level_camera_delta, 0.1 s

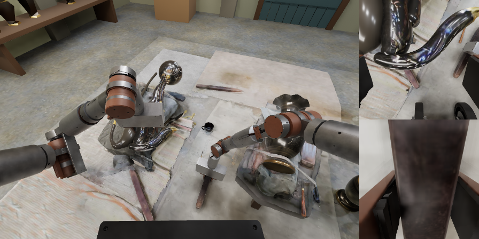R 154 920 380, 0 100 0, 92 0 -40, 32. L -125 492 388, -1 97 26, 100 1 0, 72. Base. Camera 950, 0 75 66, 100 0 0

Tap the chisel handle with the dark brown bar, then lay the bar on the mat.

R499503499499500500468 L500500500500500500501 B500500500
